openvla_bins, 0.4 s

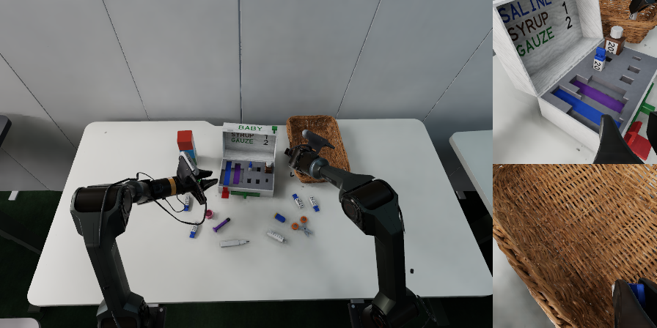R 225 -2 1061, 32 5 95, 82 49 -30, 10. L -114 44 985, 78 -15 61, 51 72 -47, 29. Camera 963, 1 -55 -84

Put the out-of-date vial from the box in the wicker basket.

129 128 128 128 128 128 0 128 128 128 128 128 128 78
